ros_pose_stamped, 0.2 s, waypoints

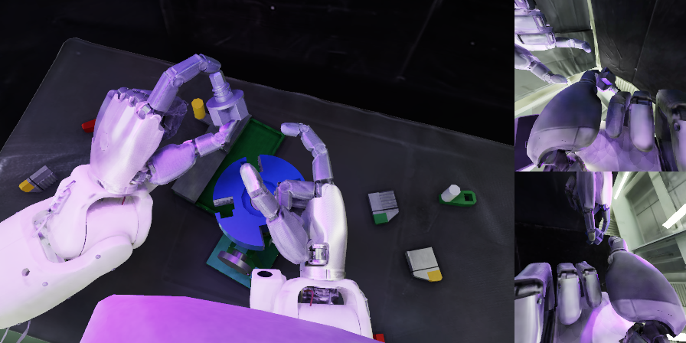R 398 46 340, 44 82 36, -87 31 37, 73, tips -55 -52 202, -53 -136 203, -21 -75 99, -2 -79 92, 15 -87 82. L 440 109 380, 67 -74 -1, 48 43 76, 52, tips -52 67 200, -52 132 201, -20 75 102, 0 77 96, 19 83 84. Camera 187 3 796, 38 9 -92, 24 -97 0
right_pose: {position: {x: 0.3978, y: 0.0463, z: 0.3401}, orientation: {x: -0.186, y: 0.536, z: 0.558, w: 0.606}}
right_gripper: {position: 0.0726}
right_thumb: {thumb_x: -0.0546, thumb_y: -0.0517, thumb_z: 0.2024}
right_index: {index_x: -0.0531, index_y: -0.1356, index_z: 0.2031}
right_middle: {middle_x: -0.0210, middle_y: -0.0753, middle_z: 0.0989}
right_ring: {ring_x: -0.0022, ring_y: -0.0788, ring_z: 0.0925}
right_little: {little_x: 0.0148, little_y: -0.0870, little_z: 0.0816}
left_pose: {position: {x: 0.4397, y: 0.1086, z: 0.3799}, orientation: {x: 0.534, y: 0.468, z: 0.010, w: 0.705}}
left_gripper: {position: 0.0524}
left_thumb: {thumb_x: -0.0521, thumb_y: 0.0675, thumb_z: 0.2000}
left_index: {index_x: -0.0518, index_y: 0.1319, index_z: 0.2010}
left_middle: {middle_x: -0.0197, middle_y: 0.0747, middle_z: 0.1020}
left_ring: {ring_x: 0.0004, ring_y: 0.0766, ring_z: 0.0956}
left_little: {little_x: 0.0187, little_y: 0.0831, little_z: 0.0844}

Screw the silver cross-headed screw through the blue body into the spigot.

right_pose: {position: {x: 0.4087, y: 0.0438, z: 0.3401}, orientation: {x: -0.185, y: 0.536, z: 0.555, w: 0.608}}
right_gripper: {position: 0.0633}
right_thumb: {thumb_x: -0.0526, thumb_y: -0.0563, thumb_z: 0.2025}
right_index: {index_x: -0.0516, index_y: -0.1327, index_z: 0.2031}
right_little: {little_x: 0.0147, little_y: -0.0871, little_z: 0.0816}
left_pose: {position: {x: 0.4469, y: 0.1000, z: 0.3799}, orientation: {x: 0.534, y: 0.468, z: 0.010, w: 0.704}}
left_gripper: {position: 0.0084}
left_thumb: {thumb_x: -0.0522, thumb_y: 0.0674, thumb_z: 0.2000}
left_index: {index_x: -0.0518, index_y: 0.1320, index_z: 0.2010}
left_middle: {middle_x: -0.0198, middle_y: 0.0748, middle_z: 0.1019}
left_ring: {ring_x: 0.0003, ring_y: 0.0767, ring_z: 0.0955}
